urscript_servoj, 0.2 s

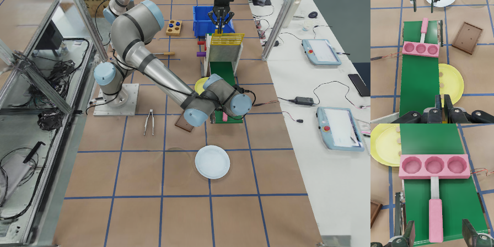R joints 52 -57 75 -93 -64 -125, 651 -563 158, 6 50 -87, 99 -13 0, 62. L joints -118 -131 -37 -88 68 62, 610 -222 376, 0 -44 -90, -100 2 -1, 8. Camera 427 -1124 998, 0 50 -87, 100 -1 -1
servoj([0.9124, -0.9884, 1.3168, -1.6208, -1.1144, -2.1887]) # right
rq_move(76) # right
servoj([-2.0611, -2.2885, -0.6509, -1.5404, 1.1786, 1.0830]) # left
rq_move(233) # left

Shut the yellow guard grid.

servoj([-2.0749, -2.3227, -0.6182, -1.5536, 1.1962, 1.0744]) # left
rq_move(232) # left
